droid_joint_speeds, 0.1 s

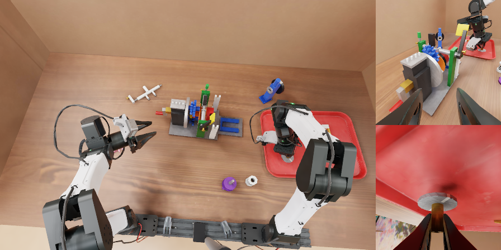R joints -2 117 79 -70 28 -63, 298 -339 55, -29 -46 -84, 90 -43 -7, 14. L joints 20 81 34 3 78 43, 310 195 182, 50 -86 -13, -86 -50 2, 40. Camera 36 57 868, 40 1 -92, 7 -100 2

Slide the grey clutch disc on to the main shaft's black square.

[0.01, -0.27, -0.15, 0.32, -0.55, -0.38, 1.00, 0.00, 0.00, 0.00, 0.00, 0.00, 0.00, 0.57]
